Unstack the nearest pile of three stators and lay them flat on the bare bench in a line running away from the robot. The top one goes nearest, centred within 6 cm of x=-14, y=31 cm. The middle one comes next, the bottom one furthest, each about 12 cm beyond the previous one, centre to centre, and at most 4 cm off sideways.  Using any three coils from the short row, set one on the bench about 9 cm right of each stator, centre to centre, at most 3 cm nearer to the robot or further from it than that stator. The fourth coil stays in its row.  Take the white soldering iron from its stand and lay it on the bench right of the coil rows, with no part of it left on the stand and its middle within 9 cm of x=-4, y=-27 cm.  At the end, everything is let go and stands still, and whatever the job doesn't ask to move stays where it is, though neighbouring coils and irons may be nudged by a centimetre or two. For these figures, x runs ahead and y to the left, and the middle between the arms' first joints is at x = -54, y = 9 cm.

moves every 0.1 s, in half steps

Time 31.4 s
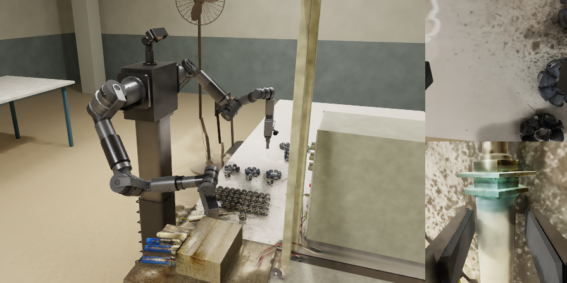C521 R496727606493591542527542413030e424677582 L581698752501600500480500402079e538651812

hold
hold
R499492498500500500509
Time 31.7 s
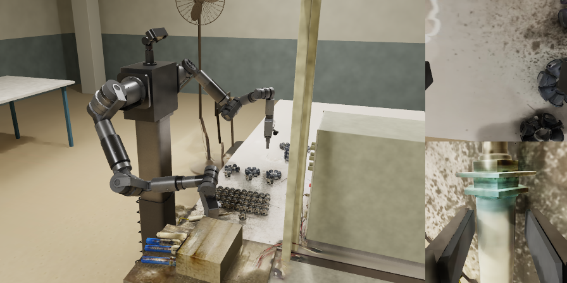C521 R495727606493591542527542413033e424677582 L581698752501600500480500402079e538651812

R501482496500500500509
R502474495500500500511
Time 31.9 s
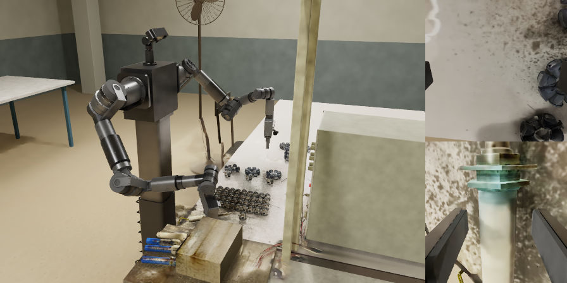C521 R495725605492591542527542413042e425676581 L581698752501600500480500402079e538651812

R503470497500502500509
R508448499497502499506
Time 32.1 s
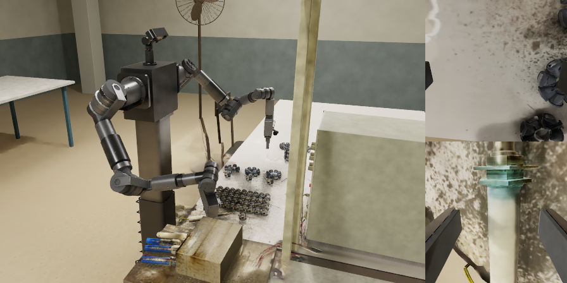C521 R495721605493591541526542413048e426675581 L581698752501600500480500402079e538651812

R509426501495500498500
R515414499485498493524
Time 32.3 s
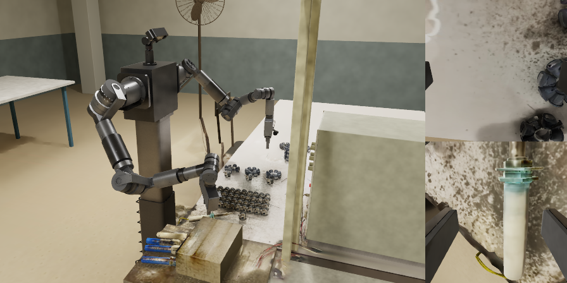C521 R496713605493592539526539412059e428673580 L581698752501600500480500402079e538651812

R518408496475500490523
R514430497480500492512
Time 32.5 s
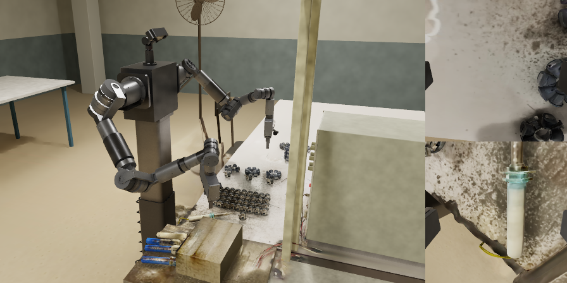C521 R497706605496595532526532409074e431671579 L581698752501600500480500402079e538651812

R511458500487498494507
R506480500495498498500
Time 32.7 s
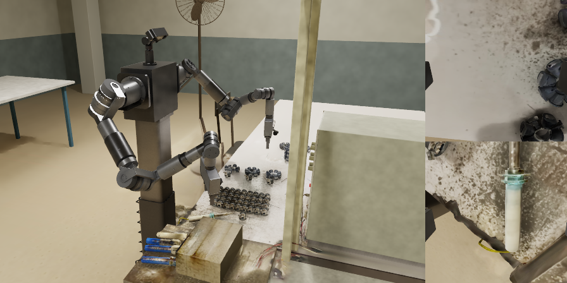C521 R498701605498596527528527408080e434670579 L581698752501600500480500402079e538651812

R503494501
hold
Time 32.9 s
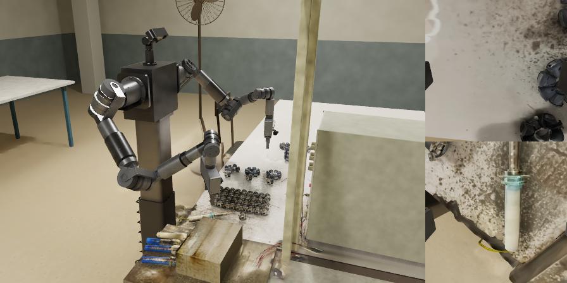C521 R498700605498596527528526408080e434669579 L581698752501600500480500402079e538651812

hold
hold
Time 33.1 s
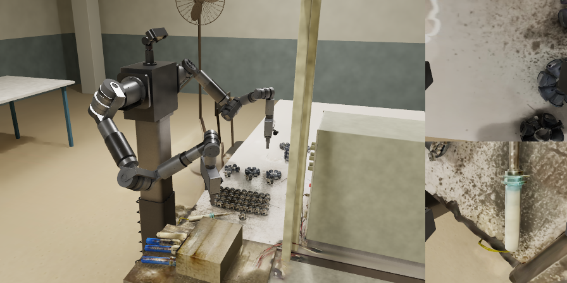C521 R498700605498596527528526408080e434669579 L581698752501600500480500402079e538651812

hold
hold
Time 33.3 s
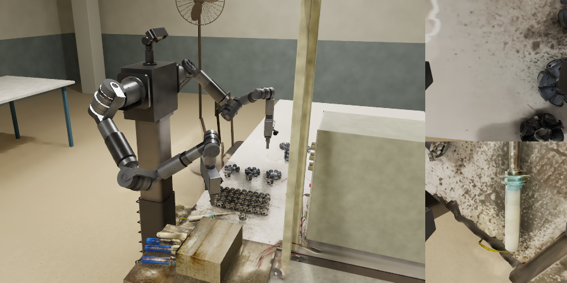C521 R498700605498596527528526408080e434669579 L581698752501600500480500402079e538651812

hold
hold
